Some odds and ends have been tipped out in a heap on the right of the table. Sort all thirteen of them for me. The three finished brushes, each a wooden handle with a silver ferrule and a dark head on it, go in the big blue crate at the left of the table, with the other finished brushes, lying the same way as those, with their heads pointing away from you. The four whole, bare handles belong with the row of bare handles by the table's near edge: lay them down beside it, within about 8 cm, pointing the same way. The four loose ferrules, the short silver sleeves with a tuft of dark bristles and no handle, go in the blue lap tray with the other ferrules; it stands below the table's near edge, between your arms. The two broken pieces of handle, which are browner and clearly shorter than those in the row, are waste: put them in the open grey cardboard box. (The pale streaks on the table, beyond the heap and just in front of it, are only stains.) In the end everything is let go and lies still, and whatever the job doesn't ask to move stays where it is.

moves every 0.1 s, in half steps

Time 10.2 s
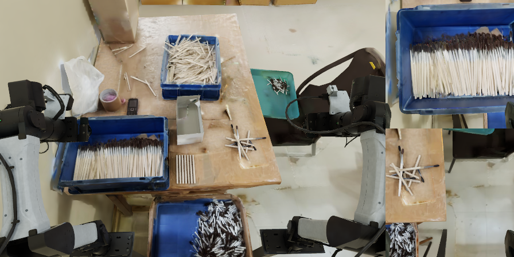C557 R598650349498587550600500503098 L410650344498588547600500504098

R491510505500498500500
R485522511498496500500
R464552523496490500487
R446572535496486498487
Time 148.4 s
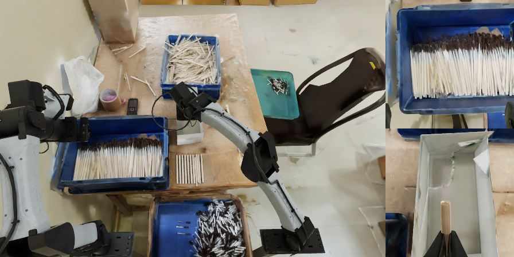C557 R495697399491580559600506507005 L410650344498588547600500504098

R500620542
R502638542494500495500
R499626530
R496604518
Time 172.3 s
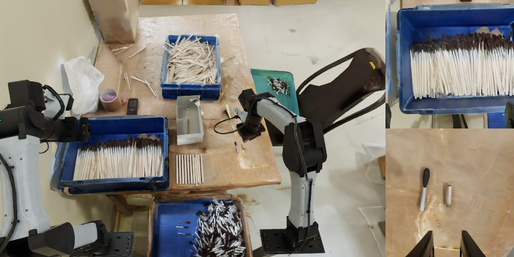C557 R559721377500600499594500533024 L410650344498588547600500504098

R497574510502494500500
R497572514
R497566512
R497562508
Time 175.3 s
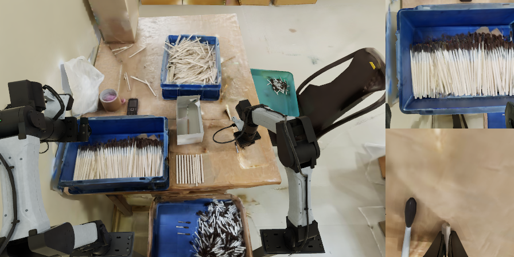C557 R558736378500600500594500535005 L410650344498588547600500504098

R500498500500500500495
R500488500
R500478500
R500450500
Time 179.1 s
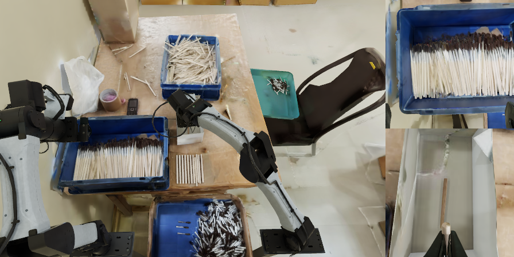C557 R497705396498582557599496511005 L410650344498588547600500504098

R504486516510510499500
R507492513508506499500
R505494513508504499500
R503494512508504501500
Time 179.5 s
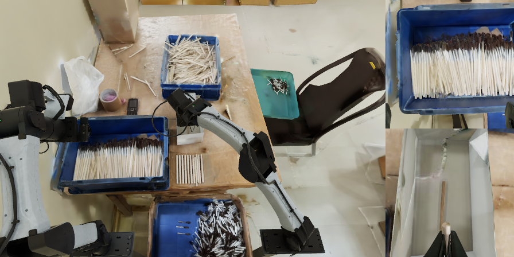C557 R497704396499582557600495509005 L410650344498588547600500504098

R503494512508504501500
R503494510506504501500
R501496508
R502496504
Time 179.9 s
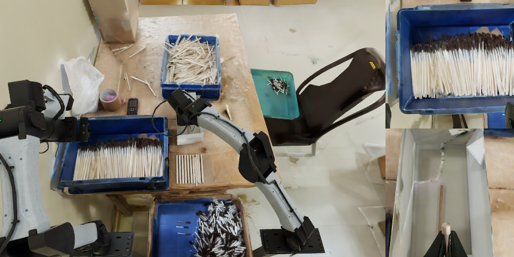C557 R497703397500580559600495507005 L410650344498588547600500504098

hold
hold
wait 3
R501516508
R500532518
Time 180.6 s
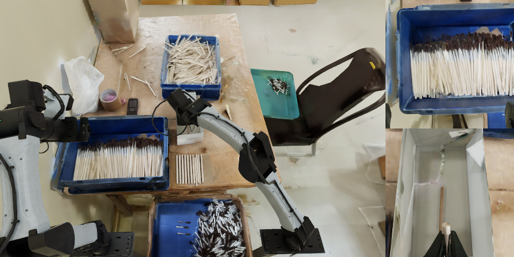C557 R497703398500580560600495507005 L410650344498588547600500504098

R501566534498498498500
R499600548
R503612549494498497500
R502598544
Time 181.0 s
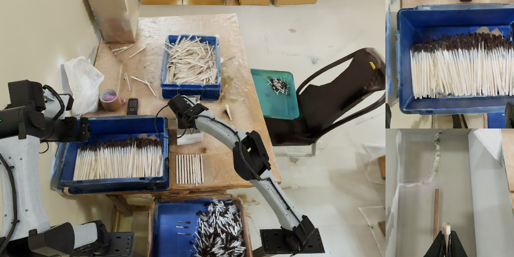C557 R499720403504582558600492505005 L410650344498588547600500504098

R493566529
R482542518505494507500
R481530512505494507500
R487532505502494504500
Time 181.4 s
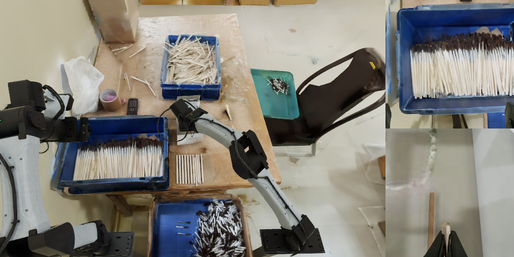C557 R499727406503581559600493505005 L410650344498588547600500504098

R489520505
R492516503
R492514499
R494514497
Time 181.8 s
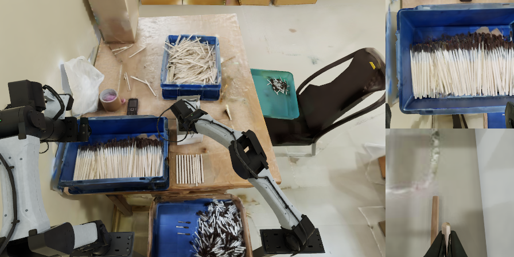C557 R498728406502580560600494505005 L410650344498588547600500504098

R494516495496496500500
R496514498
R496512498
R496504500
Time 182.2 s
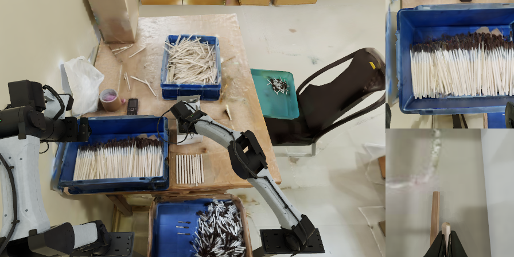C557 R498731406501581558600494507005 L410650344498588547600500504098

R496494502
R498486504
R498488504502500500514
R500490502500500500514
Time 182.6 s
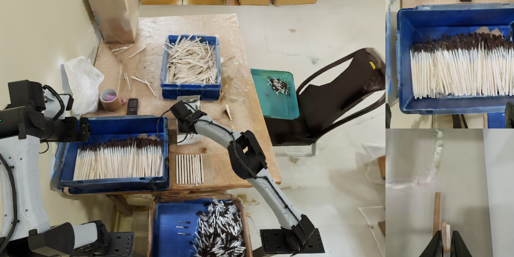C557 R497730406501581559600494507014 L410650344498588547600500504098

R500494500500500500509
hold
R502504496
R502504498
R502502498
R502502498
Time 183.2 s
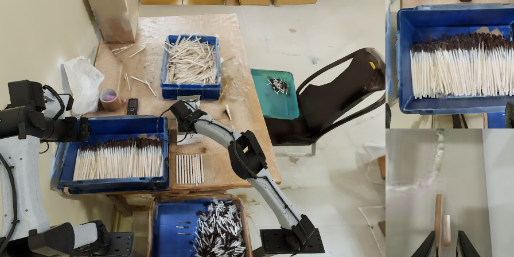C557 R497729406500581559600494507018 L410650344498588547600500504098

hold
R502494498
R502486498
R500478498
R500468500
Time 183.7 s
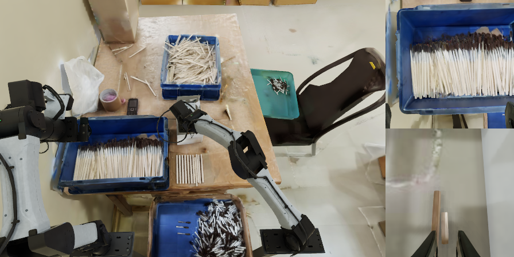C557 R498729405502582558600493507018 L410650344498588547600500504098

R498458504
R495450506
R493446505
R496446504
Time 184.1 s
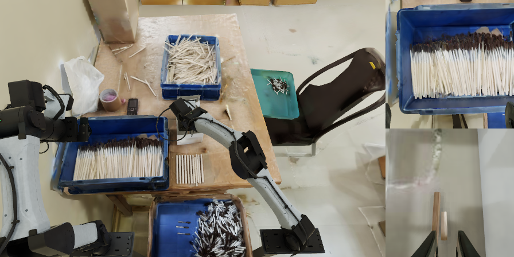C557 R498726405502582557599493507018 L410650344498588547600500504098

R496438500
R497432494
R498414484506500505500
R496394476507500507500
